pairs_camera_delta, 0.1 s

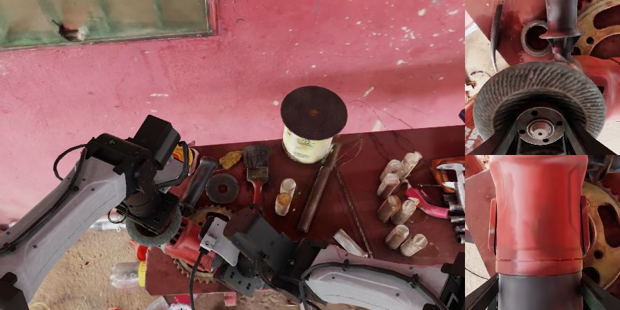R -16 198 800, -53 18 83, 44 -78 44, 56. L -148 115 784, 0 44 90, 89 41 -20, 38. Camera 844, -2 -49 -87

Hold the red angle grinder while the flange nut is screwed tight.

R: grip=-41 | L: position x=+3 y=-1 z=+2 rotation rx=-0.3 ry=+12.9 rz=+27.9 grip=-11
